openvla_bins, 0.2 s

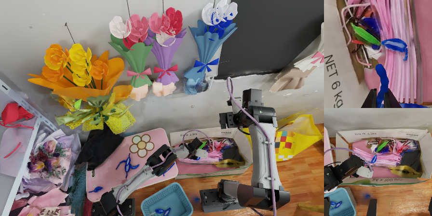R 319 60 781, -1 15 99, 100 -8 2, 90. L 242 314 1217, 41 25 88, -15 97 -20, 6. Camera 1455, -3 -57 -82

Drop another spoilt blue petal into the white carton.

128 128 128 128 128 128 255 128 128 128 128 127 128 68
